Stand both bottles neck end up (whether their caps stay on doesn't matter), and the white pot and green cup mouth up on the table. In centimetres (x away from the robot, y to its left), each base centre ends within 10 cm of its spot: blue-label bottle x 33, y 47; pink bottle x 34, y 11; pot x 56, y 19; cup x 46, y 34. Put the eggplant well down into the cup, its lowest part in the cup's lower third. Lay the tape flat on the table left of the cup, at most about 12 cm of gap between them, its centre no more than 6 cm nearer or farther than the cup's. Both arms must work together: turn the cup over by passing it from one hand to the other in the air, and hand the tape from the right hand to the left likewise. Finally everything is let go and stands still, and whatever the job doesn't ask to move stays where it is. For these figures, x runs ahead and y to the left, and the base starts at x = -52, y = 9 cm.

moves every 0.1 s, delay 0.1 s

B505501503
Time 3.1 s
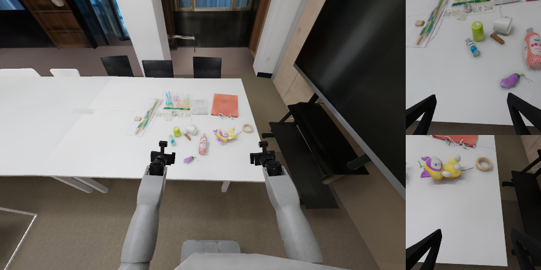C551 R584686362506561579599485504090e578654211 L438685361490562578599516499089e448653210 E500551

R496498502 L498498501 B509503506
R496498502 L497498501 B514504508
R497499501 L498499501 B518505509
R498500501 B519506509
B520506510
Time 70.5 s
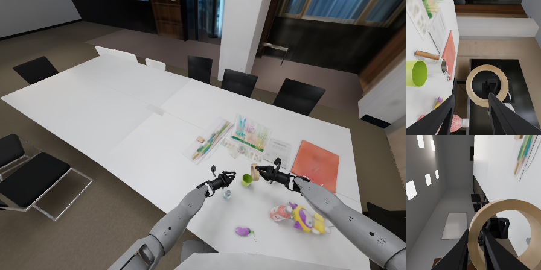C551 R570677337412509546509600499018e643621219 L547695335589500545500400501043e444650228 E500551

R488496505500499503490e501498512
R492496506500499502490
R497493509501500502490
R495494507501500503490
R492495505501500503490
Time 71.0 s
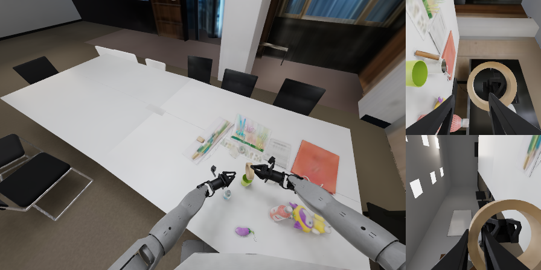C551 R564676338410505543505600498018e641622223 L547695335589500545500400501043e444650228 E500551

R490496503501499503490e500499509
R490496503501499503490e501498511
R495495505
R501496505
R502498503
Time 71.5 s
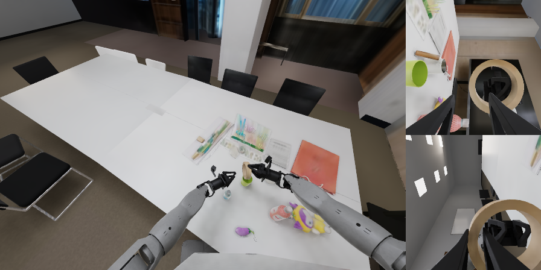C551 R560675339409502542501600498018e641622225 L547695335589500545500400501043e444650228 E500551

R501498502
R500498502
R500498502
hold
hold
hold
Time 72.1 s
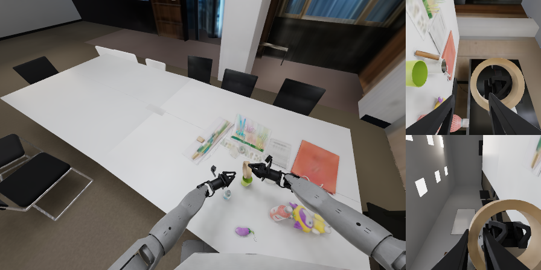C551 R561674339409501542501600499018e641622226 L547695335589500545500400501043e444650228 E500551

hold
L505499502
L510499505500501501500
L519497508
L525495508
L525496506500501500500
L521498503
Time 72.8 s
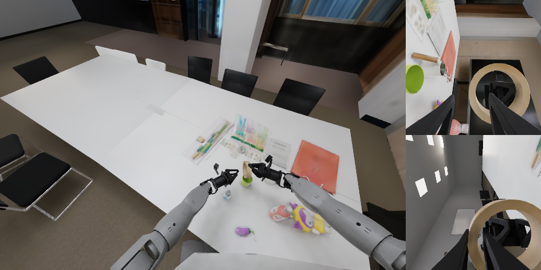C551 R561674339409501542501600499018e641622226 L552695338589501545501400501043e448650231 E500551

L515500503
L512501502
L510501502
L508500500
L508500500
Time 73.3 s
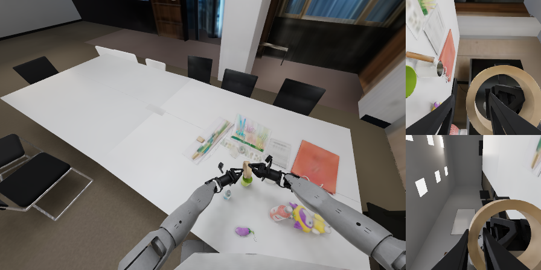C551 R561674339409501542501600499018e641622226 L558694339589501545501400501043e453650233 E500551

L508501501
L508501501
L507499501
L506499501
L504500500500500501460
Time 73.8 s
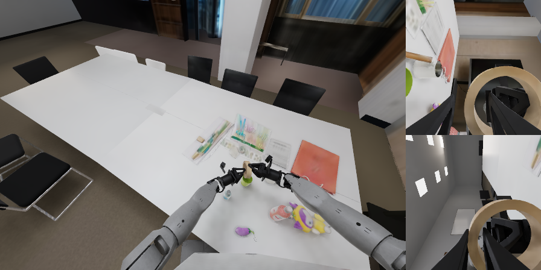C551 R561674339409501542501600499018e641622226 L561694340589501545501400501043e455650234 E500551

L502501500500500501460
L501500499501500500472
L501501499500500500482
L501501499500500500482
L501501499500500500482
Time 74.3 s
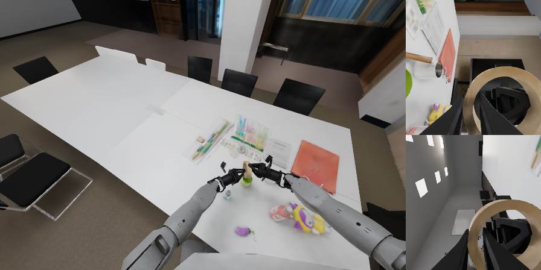C551 R561675339410501543501600499018e641622226 L562694340590502545502400501019e455650234 E500551

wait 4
R500500500500500500525
R500500500500500500525
R500500499500499500521 L500500500500500500484
L500498501500500499485
L499499501500500499485
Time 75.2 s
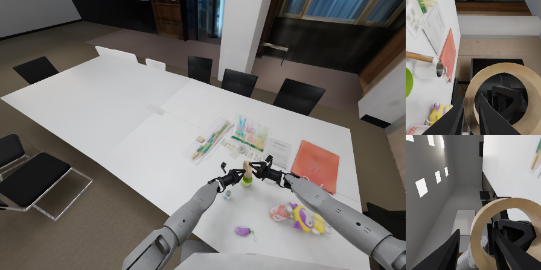C551 R561674340410501543501600500041e641622226 L562695340590503544502400501017e455650234 E500551

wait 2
R507501496
R515500493
R527501487
R535503483
R530504485
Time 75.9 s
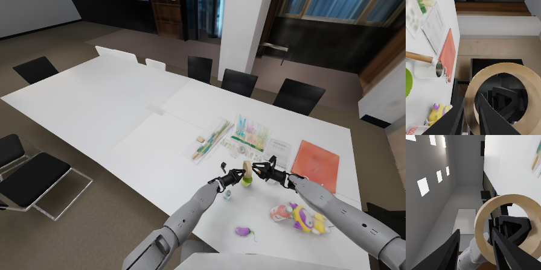C551 R569673336409500543500600500041e645618224 L562695340590502545502400501017e455650234 E500551

R523508483502500495500e518481495
R518511480505499492500e518480495
R510516478508497486500
R504516480510497484500
R497517479511496484500
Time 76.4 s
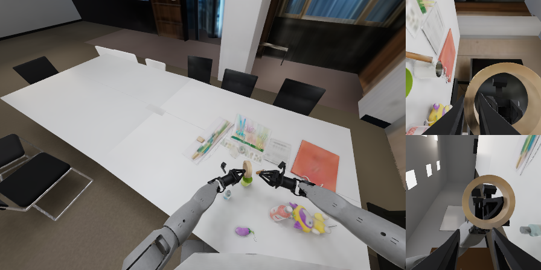C551 R576678328409509541514599509041e651611221 L562695340590502545502400501017e455650234 E500551

R496519477511495484500
R496522475510494484500
R497521476510494484500
R498519479510494484500
R497518478510493484500
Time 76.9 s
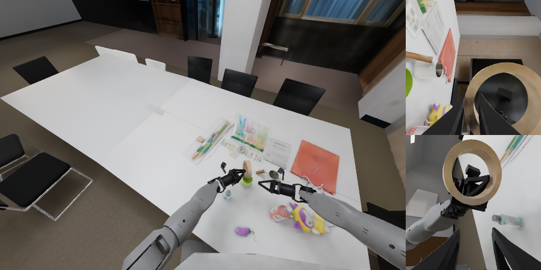C551 R574688318411528536539587530041e655607218 L562695340590502545502400501017e455650234 E500551

R497518477511492485500
R497518477511492485500
R497519478510491485505
R497519477509490486505
R497518479509490486500
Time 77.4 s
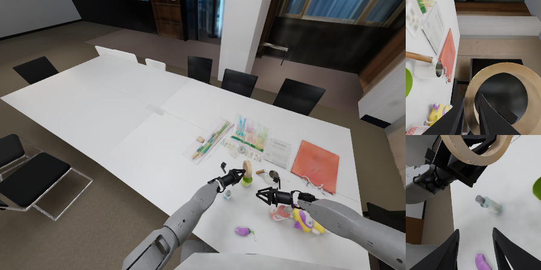C551 R572697307416546529554566551044e657604216 L562695340590502545502400501017e455650234 E500551

R497517479510490486500
R496517479509489487500
R496517479509488487500
R496518479509488487505
R496516482509488488505
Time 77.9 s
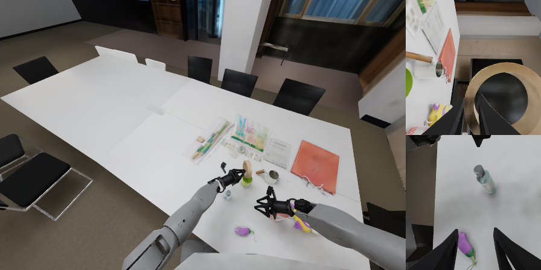C551 R571708295425563521556542571047e658603215 L562695340590502545502400501017e455650234 E500551

R497517482508487488500
R496517481508487488500
R495516481507486488500
R494517480506485488500
R493518481506485489505
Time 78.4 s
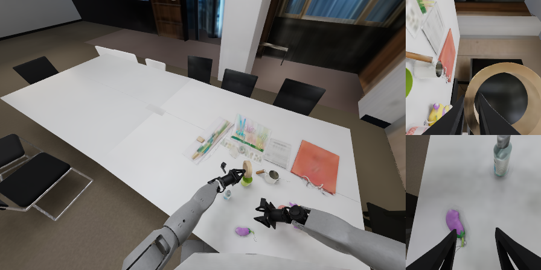C551 R570717284437576514543520588050e658603216 L562695340590502545502400501017e455650234 E500551

R492517483506485490505
R491517481505485491500
R492516483504486492500
R494511490503490494500
R494508493502492496500
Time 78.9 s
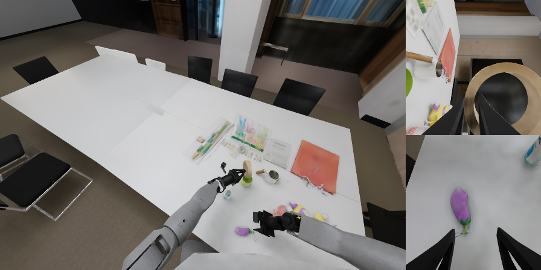C551 R568727274449586505520506598054e656606217 L562695340590502545502400501017e455650234 E500551

R496508492502492496500
R497507493502493496500
R496506493501495497500
R496506494501495497500
R497504497501497498500
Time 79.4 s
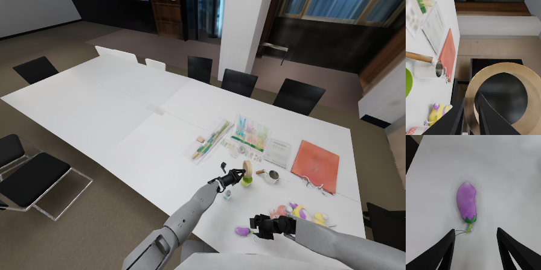C551 R568730271455589503510502599054e654608218 L562695340590502545502400501017e455650234 E500551

R496503497501497499500
R497504496501496498500
R497505494501495497500
R496504496500497499500
R497501499
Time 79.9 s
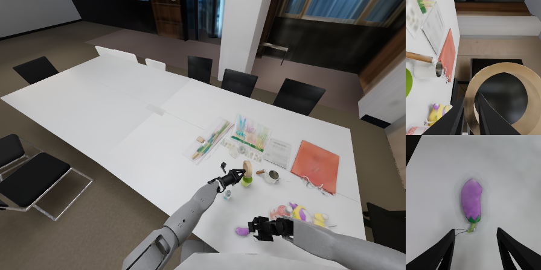C551 R567732269458591501503500600054e654609219 L562695340590502545502400501017e455650234 E500551

R498500500
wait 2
R498507500
R497512500
R493524499
R490531498
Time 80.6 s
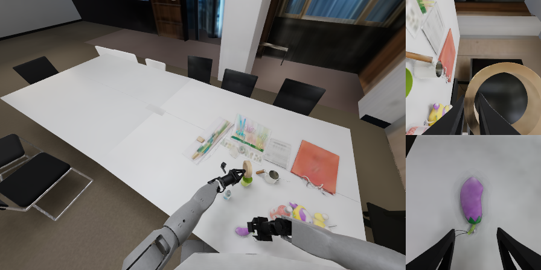C551 R567735269459591501503500600054e652611219 L562695340590502545502400501016e455650234 E500551

R488532499
R487527499
R490519501
R493513502
R496508501
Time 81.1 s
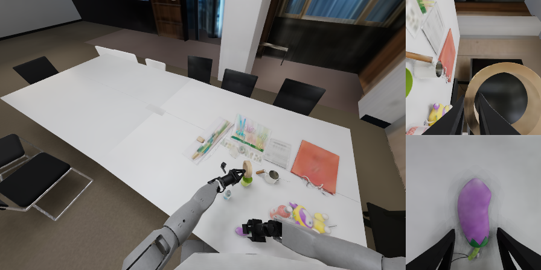C551 R563748268458591500503501600054e645619220 L562695340590502545502400501016e455650234 E500551

R498506501
R498503500501500500460
R498501500501500500460
R498501500501500500460
R498501500500500500476
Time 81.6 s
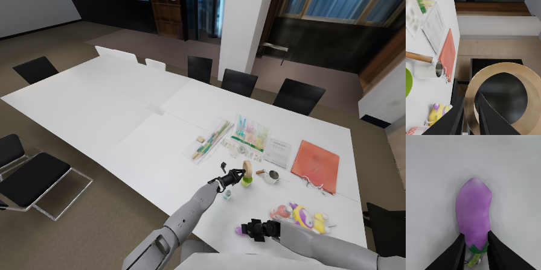C551 R563749269459591501503500600025e643621220 L562695340590502545502400501016e455650234 E500551

R498500500500500500476
R498500499500500500476
R499495499
R500490499
R500482500
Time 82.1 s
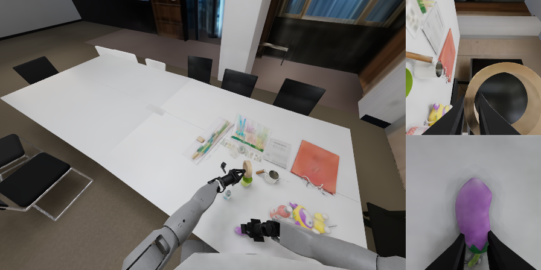C551 R561748269458591501503500600025e644620220 L562695340590502545502400501016e455650234 E500551

R505478500
R507480500
R506484500
R503492500
R502497501
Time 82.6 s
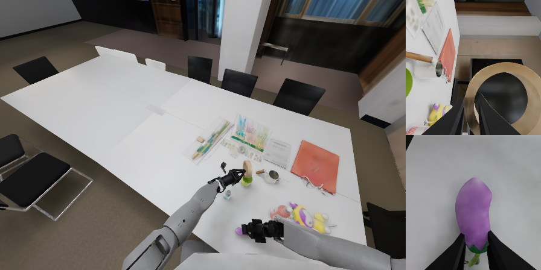C551 R561740267458591501503500600025e648616220 L562695340590502545502400501016e455650234 E500551

R502500501
R502500500
R502500500
R502500500
R502499501
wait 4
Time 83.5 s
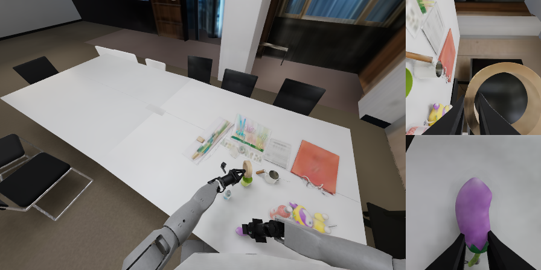C551 R562740268458591501503500600025e648615220 L562695340590502545502400501016e455650234 E500551

hold
R501498505502498498490 L498503501501499503490
R502496509505497497490 L495506503501498506490
R503491521510494494490 L490513505501497512490
R504488527513492492490 L487516506502496516490
R504484534515491491490 L482520507503495519490
R504484534515491491490 L480521507503494519490
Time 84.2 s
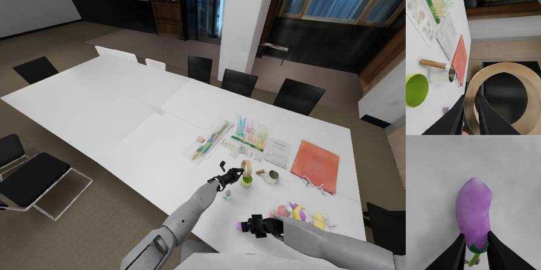C551 R564735278468594512491484598025e649614223 L558700344585518550522402499016e453650234 E500551

R504484533514491490490 L481521506502495519490
R504485533513491489490 L483520505502496519490
R504484533513491488490 L483519507502497519490
R503483534513491488490 L482520508501497519490e500500501
R502483534512491488490 L482520510501498519490e502500503
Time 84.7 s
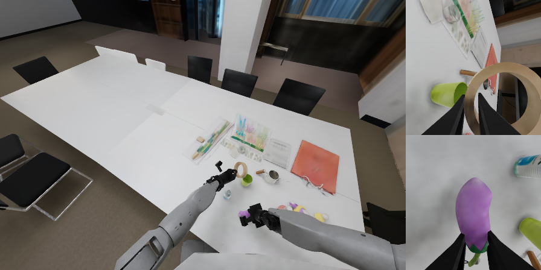C551 R567729291483594528473468591025e649612229 L551710346572542555550414499016e450649234 E500551

R502484534512491488490 L484518510501498519490
R500483535512491488490 L485518509500499519490
R499483534511491487490 L486518510500499519490
R499483534510492487490 L485518511500499519490
R499483536510492486490 L485519511500499519490
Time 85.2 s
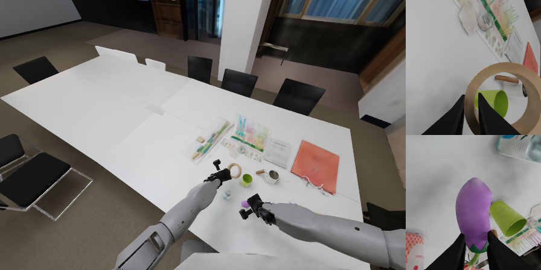C551 R571722306501590544450462578025e648611238 L541720350552563557577436501016e450649238 E500551

R499482536510492486490 L486518509499500519490
R499482536510491485490 L486518509498501519490
R500483536509492485490 L486518510497502518490
R501483537508493485490e488507513 L485518511497501519490
R500482538508493484490e487510509 L485517512497501519490e520495517
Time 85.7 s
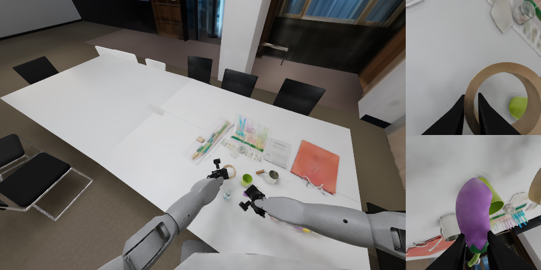C551 R573714321517580558430468565025e645610249 L532731354529579554594465502016e454647245 E500551

R499487530507493484490 L487517511497502518490
R499497520504493483490 L491518507496502517490
R498494525505494485490 L490516508496502515490
R497493524504496490490e488510504 L493510508497501511490
R497493522503497492490e489512499 L496508506499500506490
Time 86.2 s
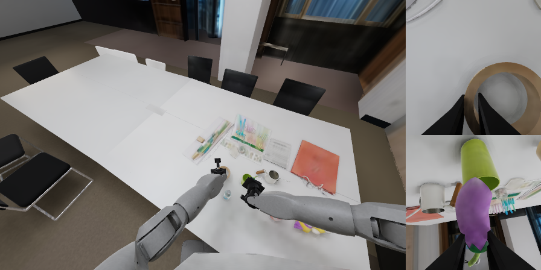C551 R575709334531567568418484554025e639613255 L525740358506588548600493500016e463644254 E500551

R499498514502497492490 L498510503499501504490
R500507503500498492490 L499510500499501503490
R498504505500498494490 L499509501500500503490
R497499510501498495490 L499507502
R497497510502498497490e495506499 L502502502500501501490
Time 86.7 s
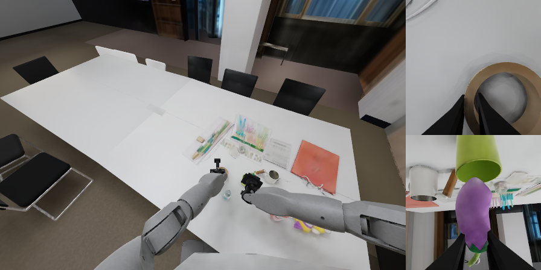C551 R576708340537561570414493551025e635616256 L523745358500589546600500500016e467642257 E500551

R498497509502498497490e495506498 L501503501
R499501506501499496490 L501505502
R499505502499499495490 L501506501
R496503503500498496490 L502504500
R495500504 L501503499
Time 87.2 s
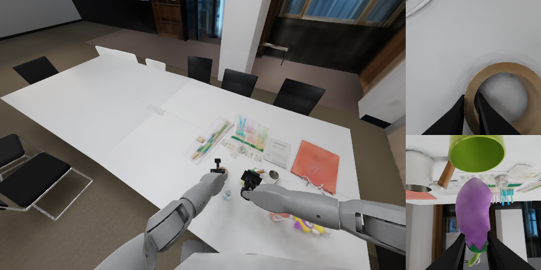C551 R577706344540556572414497550025e634617257 L524747359500589545600500499016e470641259 E500551

R497499503 L500502499
R498500501 L500502499
R498500501 L500502498
R498500501 L500502498
R498500500
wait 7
R499506500 L499501500500500500527
R499510501500501501490 L499501500500500500527
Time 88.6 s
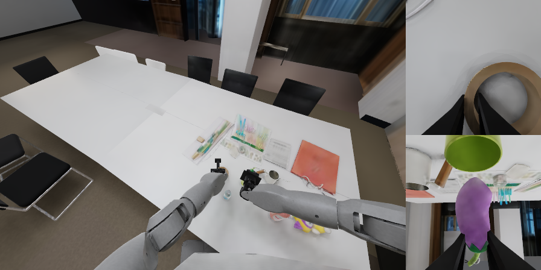C551 R576706345540555573413498549025e632618257 L524747360500589546600500499019e470641259 E500551

R499519500 L500500500500500500523
R497525499 L501499500500500500505
R498531496 L501491501
R497532495 L500483501
R497530495 L496473496
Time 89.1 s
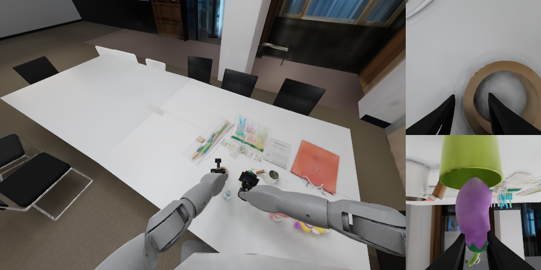C551 R576717346540555573413498549025e627622257 L526744359501589547600500498041e468642257 E500551

R498528496 L487469491
R498519497e489512492 L483480490
R499513497e493509492 L478489483
R500511496 L476491476
R500510497 L475488472
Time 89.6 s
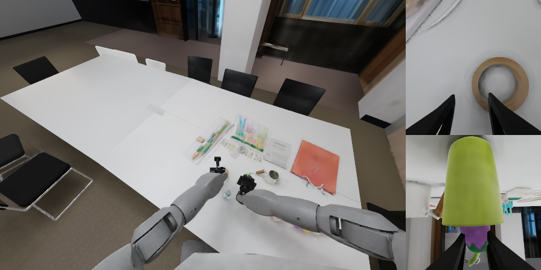C551 R575726344540556573413497550025e622627255 L522733355501588547600500498041e458645251 E500551

R500505499500500500514 L474493474e475508469
R500503499499500500513 L476494478e482507471
R500501500500500500511 L486498486
L498500492
R500493499
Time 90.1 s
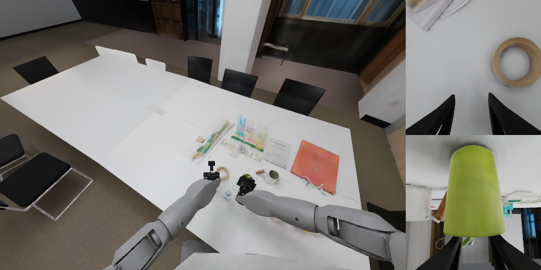C551 R575727344540556573413498550036e621628255 L512730345500589546600500499041e447648239 E500551

R499485498 L500498502
R499473496 L501498502
R503465497 L500499502
R505470499 Le507502495
R506473491 Le508503493
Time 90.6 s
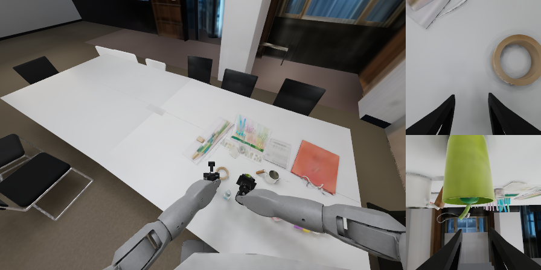C551 R573717342540556573413497549036e626624255 L511730345500589546600501499041e447648239 E500551

R506474480 L502501498
R504479480 L504504494
R508488476 L500503497
R508492475 L498500502
R506494474 L499499502e508502494
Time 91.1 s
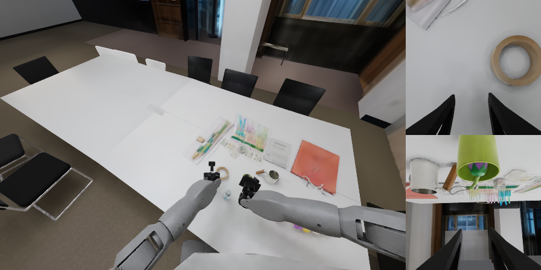C551 R574706335540555573413497549036e634619253 L512730345500589546600500499041e449649238 E500551

R506496477 Le508503493
R506496483e509499486 L502501498
R505497490e506501488 L502502497
R505500488
R504499490 L498499501
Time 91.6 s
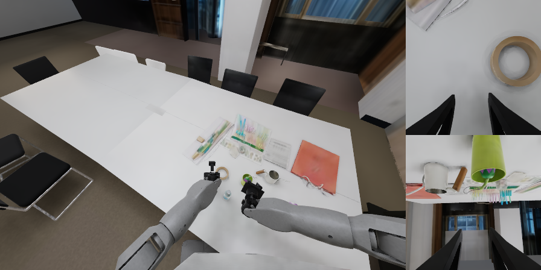C551 R575705325540556573413497549036e638618247 L512730345500589546600500499041e451649236 E500551

R503498491 L498499501e507502494
R504498492 Le508502493
R504498492 L503501498
R505498492 L503501498
R504500493
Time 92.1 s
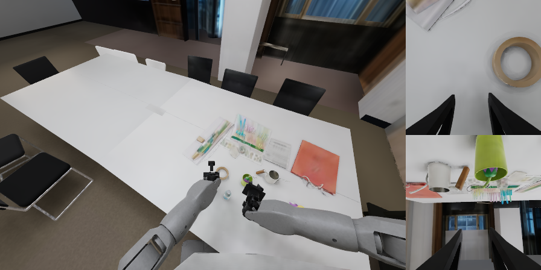C551 R575703324540555573413497549036e639618246 L512730345500589546600501499041e453649235 E500551

R504501495 L498500502
R503500498
R503500499
R503500499
R503500499
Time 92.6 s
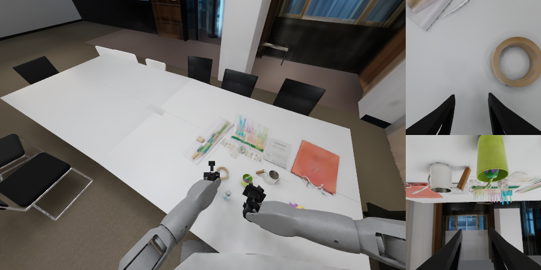C551 R575703322540556573413498549036e639618245 L512730346500589546600500499041e453649235 E500551

R502500499
hold
hold
hold
hold
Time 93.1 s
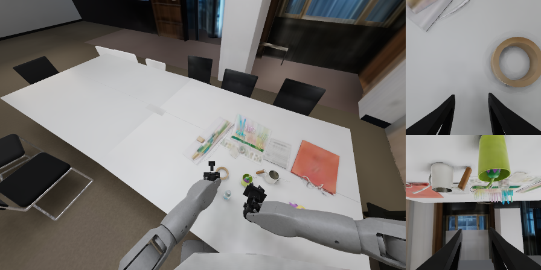C551 R576703322540555573413498549036e640617245 L512730346500589546600500499041e453649235 E500551

hold
hold
hold
hold
hold
